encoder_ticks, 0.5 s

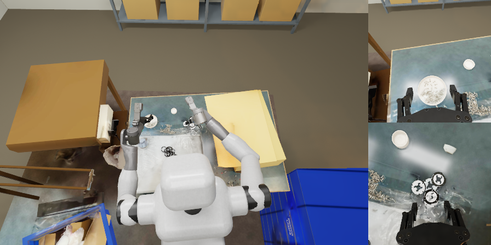R joints 44 16 -48 -79 101 65 -67, 533 -69 71, 38 11 -92, 29 -96 1, 54. L joints -14 18 6 -102 -24 60 4, 571 220 140, 80 -14 -59, -17 -99 1, 72. Camera -84 20 1268, 46 -3 -89, -10 -99 -2
2550,2232,1505,1146,3200,2784,1290,54,1888,2248,2119,882,1773,2731,2093,72

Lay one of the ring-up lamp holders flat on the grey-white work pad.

2606,2246,1415,1190,3246,2746,1328,53,1888,2248,2119,882,1773,2731,2093,72
